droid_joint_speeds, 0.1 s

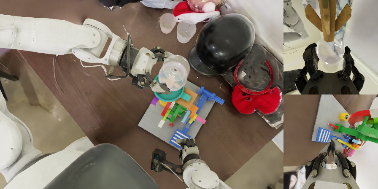R joints 31 -51 -58 -128 -66 -1 25, 333 -73 116, 33 49 -81, 64 51 57, 0. L joints -9 -19 18 -118 -165 21 -20, 410 73 395, 35 -94 0, 94 35 -1, 78. Camera 203 -3 1264, 13 12 -98, 69 -72 0

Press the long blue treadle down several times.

[0.00, 0.00, 0.00, 0.00, 0.00, 0.00, 0.00, 1.00, 0.18, -0.08, 0.10, 0.09, 0.26, -0.09, -0.28, 0.37]
